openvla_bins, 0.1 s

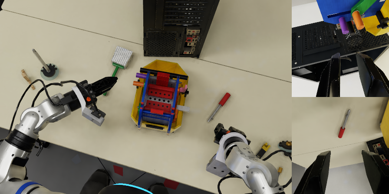R 212 87 802, 10 -25 96, -91 -41 -2, 42. L -86 -41 808, 85 -44 30, -21 24 95, 21. Camera 942, 0 -32 -95

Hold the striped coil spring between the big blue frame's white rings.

134 137 129 128 131 131 132 128 128 128 128 128 128 63
